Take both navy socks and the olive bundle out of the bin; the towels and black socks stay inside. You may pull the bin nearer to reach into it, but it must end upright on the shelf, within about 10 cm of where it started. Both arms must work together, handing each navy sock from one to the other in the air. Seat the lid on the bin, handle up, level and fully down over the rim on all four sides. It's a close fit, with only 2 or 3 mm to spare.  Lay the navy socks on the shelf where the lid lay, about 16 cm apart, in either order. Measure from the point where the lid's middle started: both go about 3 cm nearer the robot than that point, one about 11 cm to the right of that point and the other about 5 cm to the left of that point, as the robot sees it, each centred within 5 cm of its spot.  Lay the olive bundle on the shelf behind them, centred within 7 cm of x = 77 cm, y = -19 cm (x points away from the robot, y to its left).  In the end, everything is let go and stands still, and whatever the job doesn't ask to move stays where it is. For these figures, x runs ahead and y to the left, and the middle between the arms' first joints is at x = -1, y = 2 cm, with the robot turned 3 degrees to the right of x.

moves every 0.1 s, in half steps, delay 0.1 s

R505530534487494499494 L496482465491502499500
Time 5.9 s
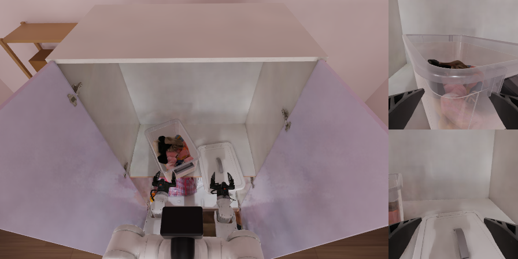C551 R539774384502510600600502498078e538749244 L451780391507517598600497494079e441751249

R512562566474488496494 L491464427483504497500
R521564585474488493491 L492428455476502497500
R520562590474488496493 L497406501469500500500
R520560590474488496490 L512396554479498499500
R522560591474488493493 L527416582482496499500
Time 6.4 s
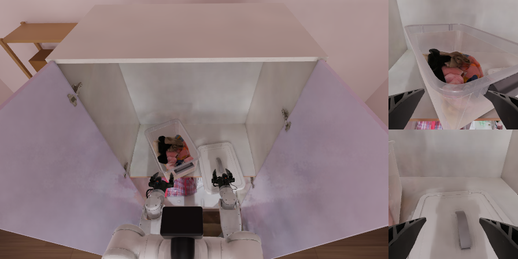C551 R542794401492536593600501509064e545752265 L451766385508540591600494494079e443750250

R519560591473488495491 L538448600487492499500
R519558591473486495494 L544468609491492499500
R516528559486492496500 L551490606488492497500
R511496528 L549490605488490497500
R500498504 L564494591487486499495
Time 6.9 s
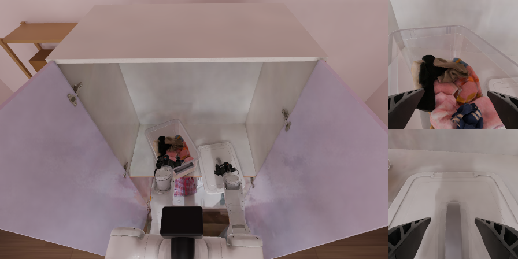C551 R545805417486551585599500517055e550749287 L460759408502551586600493502079e455751278

L577498577487480502495
L600504547488476500490
L611506521488472500492e573442549
L619510500487472502487e531456554
L616506493490474505491
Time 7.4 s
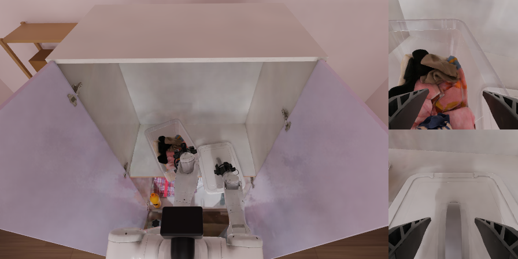C551 R545805417486551585599500517055e550749287 L484761421480561577595495530063e475736299

L617506492490474505487
L616506491491472506491
L564496499498486508495
L508486507501500510500
L495500501
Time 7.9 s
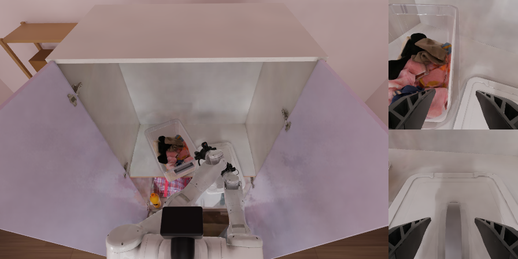C551 R545805417486551585599500517055e550748288 L505762419466564568589499545051e478723315

hold
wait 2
R499526521 L492530514
R497550540 L486560527
R491548546499500502492 L477564530499498502492
R489532549499500502492 L478550533499500502492
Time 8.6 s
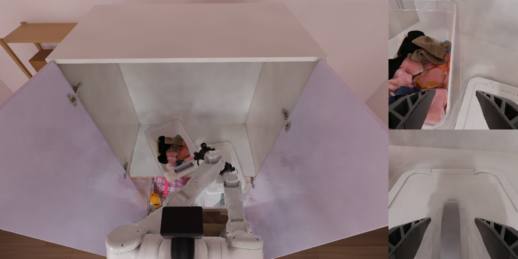C551 R545813422486551585599500517052e549745295 L503771423466564568589499546047e477720318

R492512533499500502460 L488524521499500502460
R493498515500500500460 L492506505499500502460
R496498502500500500466 L504498500500500500471
R498500499500500500476 L502500501500500500481e498496503
R498500499500500500475 L502500501500500500481
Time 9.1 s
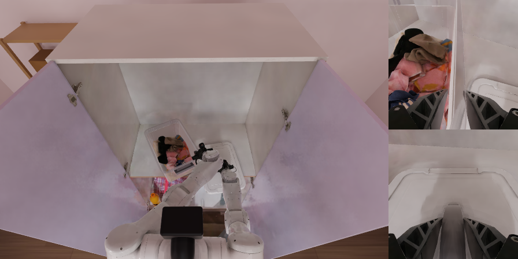C551 R544814426486551585599500516025e547741304 L501774426465564568589500546020e478715321

R498500499500500500475 L500498500500500500481
R498470499501500491490
R498440499503502483490
R505426499506502475490 L494500482500506500490
R514432497504504470490 L489498468500512500490
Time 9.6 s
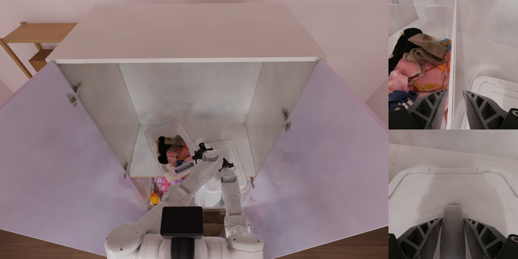C551 R545805426493552585598488515025e547744298 L501774425467565568590501544019e475719319

R518440497506506466490 L483500455503516499490
R517444499506508466490 L478500447503518499490e433592445
R517450499504508467490 L473500437503520499490e423584442
R516448500504506467490 L471498433502524501490
R516450500505506465490 L470500430502526501490
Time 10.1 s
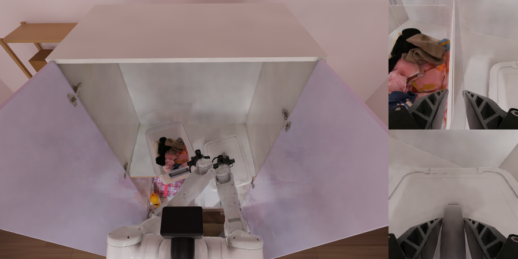C551 R550793426514549586591460508025e547747294 L496774412478565573596500529018e461740306

R522452502505508465490 L467500431502526501490
R529462502504506467490 L465502434500524500490
R535466505504504467490 L464502436500524500490
R548474506503506464490 L466502444500520500490
R554484507501506463490 L471502452500518500490
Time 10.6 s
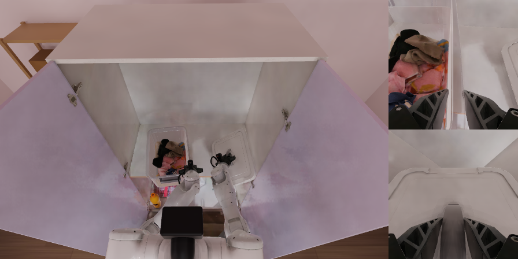C551 R558784425533539586575433502025e548746294 L489773396495564576600500506018e443751291

R557490506501504463490 L483502473500510500490
R561490507501504463490 L492502490
R561492507498504464490 L497502498500500500533
R560490509498504464490 L497504498500498500533
R560488509501504463490 L498502499500498500526e487496511
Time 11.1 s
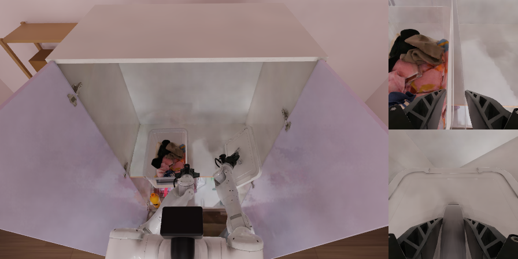C551 R572782426547526584549413500025e551744298 L486774391500564577600500500034e435752287

R561488507501504463490 L500500500500500500507e484496514
R539494505499504478490 L500498504
R514494504501502494490
R500492504
R498496503
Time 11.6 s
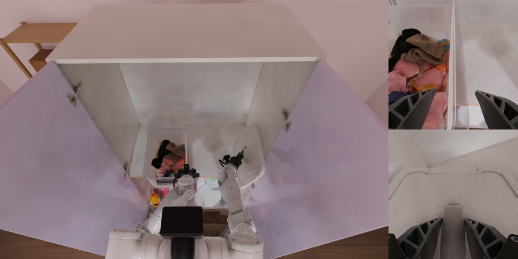C551 R581781427553516583531405499025e553742302 L485774391500564577600500501050e434752288

R501496503
R501494503
R501494503
R501494503
R501494503
R501494503
R499494502
hold
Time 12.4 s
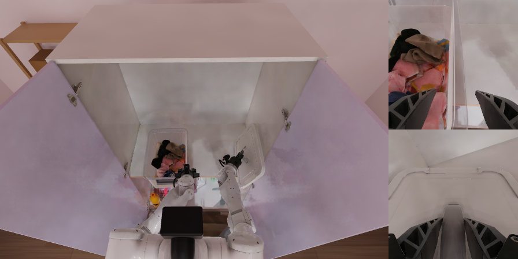C551 R581781427553516583531405498025e552741302 L486774391500564577600500500050e435752288

hold
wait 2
R507508500 L498470496496488491500
R512516500 L495440492494476480500
R517520499 L494432499495470474500
R516518500 L488450504495470474500
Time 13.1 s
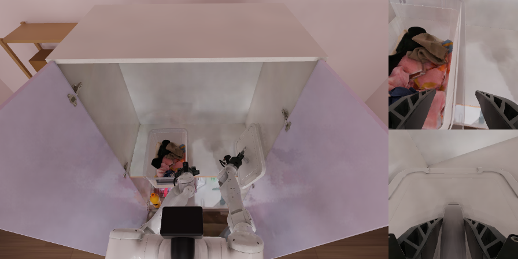C551 R582783427553515583531405498025e552741303 L485767391497567574599491511050e441752287

R516518500 L480476514492470474500
R514518499 L475496522492470474500e560492497
R507512500 L471506525492468474500e557490499
R503504499 L473512521492468474500
R499502502497500501527 L469510524491470476500
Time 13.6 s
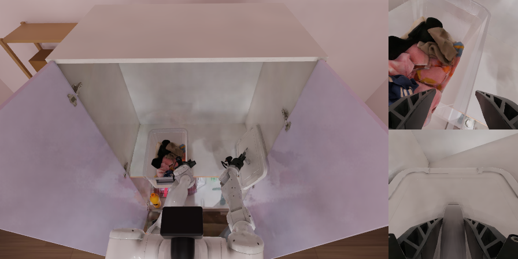C551 R586786427553515583531405498025e552740305 L480763395494572569587470538050e455750288

R500502500497500501528 L471510525491470476500
R500502500499500502522 L470508526491470476500
R502506497 L471510525491470476500
R479500461498498503500 L471508525491470476500
R454492425499496506500 L472510523491470476500
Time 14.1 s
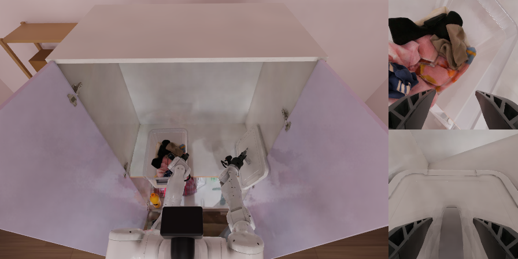C551 R584783426553516583532405498051e554741300 L472766402493579561563456564050e462746294

R449500422501486517500 L472512527492470474500
R456506438501480526500 L473516528492470474500
R469500451502480527500 L476528535491470476500
R469498458501478529500 L482540541491470476500e484486542
R471498459501478529500 L484556549491470476500e476486544
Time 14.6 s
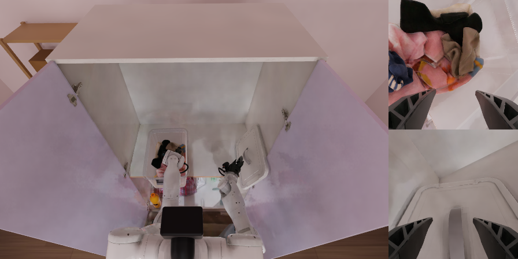C551 R572781414537522590549413501051e561747282 L467770409496584555535450579050e464742302

R473496460502480527500 L478564555493472477500
R472500462501480529500 L484568553491472476506
R470498461501480529500 L482570552491470476506
R486502473501488514500 L491540530494484487500
R498508487 L495514504497496498500e487496511
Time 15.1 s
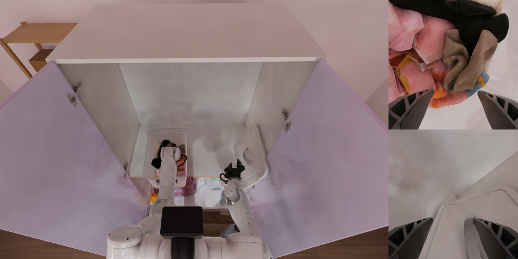C551 R564777406514525596569428509051e568747269 L463787423501587549503451587055e460736313

R500510496 Le490502501
R500508496 L497502498
R500508496
R502508497
R501508498
R501508498
R499508497
R499506497
R499506497
R499508497
R499508497
R499508497
R499508497 L500532519
R499508497 L500562538503500499500
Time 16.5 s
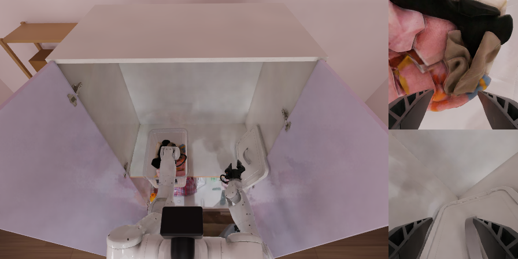C551 R564778405514525596569428509051e568746268 L463788425501587550502450587055e458734316

R499506497 L499570537
R499504497 L499564532
L502550527
L500544519
L500532504497500498475
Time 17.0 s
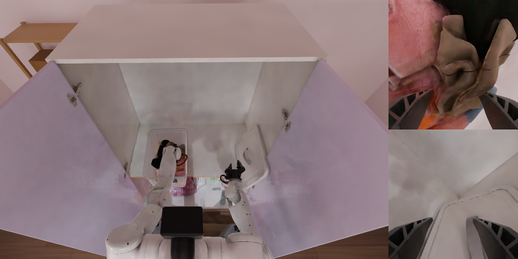C551 R564778405513525596569428509051e568746268 L464801434501586551502449586056e454727325

L497516493496500500475
L498510492497500501486
L498510492
L498508492
L500508493
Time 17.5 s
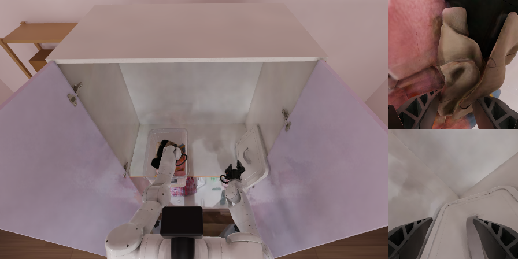C551 R564779405513525596569428510051e568746268 L464803435502586551502449586033e452723328

L500510493
L500510493
L500508493
L499508495
L500508493
L500508493
L501510494
L501510494
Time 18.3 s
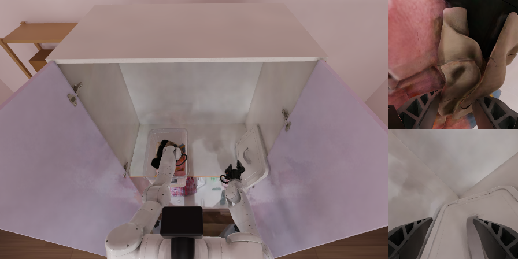C551 R564779405513526596569428510051e568746268 L463803435501586551502449586032e452723328

L499508495
L499508495
L499508495
L499508495
L499508495
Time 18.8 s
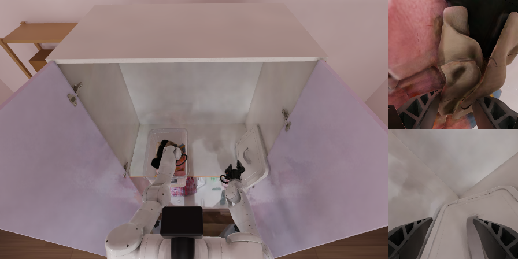C551 R564779405513526596569428510051e568746268 L464803435501586551502449586032e452723328

L499508495
L499506495
L499506495
L500504496
L500504496
L500504496
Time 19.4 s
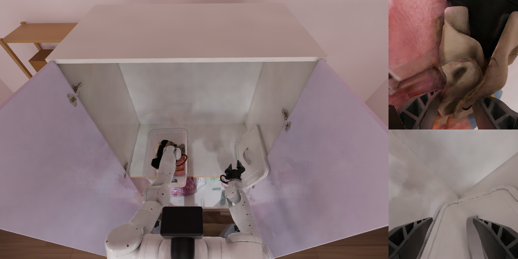C551 R564779405513526596569428510051e568746268 L463803434501586551502449586032e452723328

L500504496
L500504496
L499504497
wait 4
L500502500500500500491
L500502500500500500491
L500500500500500500494
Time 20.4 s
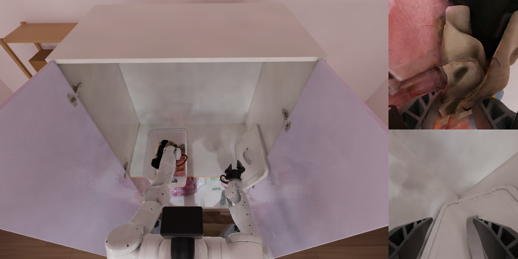C551 R564779405513526596569428510051e568746268 L464804434501586550502450586028e452723328

L499502497
L498502499
hold
hold
hold
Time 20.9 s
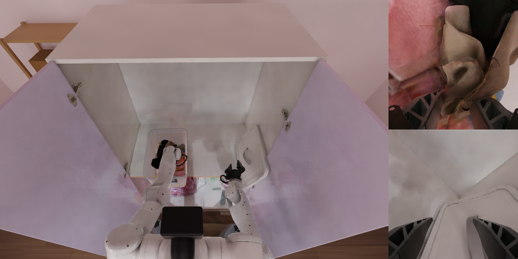C551 R564779405513526596569428510051e569746267 L464804434501586550502450586026e452723328

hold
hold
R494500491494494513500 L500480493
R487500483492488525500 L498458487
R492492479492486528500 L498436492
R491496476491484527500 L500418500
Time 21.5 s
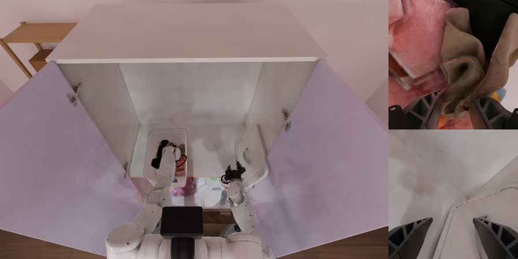C551 R561779402501532595578441519051e571745265 L462799430501588547502453588024e454728323

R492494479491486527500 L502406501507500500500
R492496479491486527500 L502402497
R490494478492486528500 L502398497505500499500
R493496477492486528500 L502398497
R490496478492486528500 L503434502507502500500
